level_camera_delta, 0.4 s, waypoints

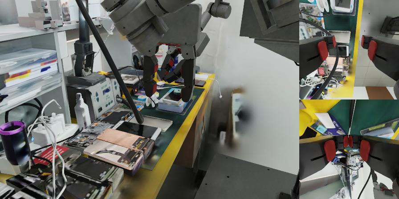R 80 383 1145, -53 72 -44, 65 1 -76, 10. L 65 306 763, 1 100 0, 92 -1 -40, 106. Camera 438, 0 39 92, 100 0 0

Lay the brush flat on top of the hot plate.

R501505499500499500515 L503500501500500500499
